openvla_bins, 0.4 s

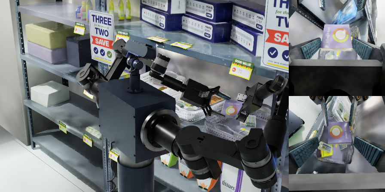R 401 53 1714, -15 28 95, 36 -88 32, 82. L 360 52 1785, 91 40 12, -35 87 -34, 78. Base. Camera 869, 0 -93 -37

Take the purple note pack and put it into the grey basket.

128 128 128 128 128 128 255 128 131 118 131 135 130 203 128 128 128
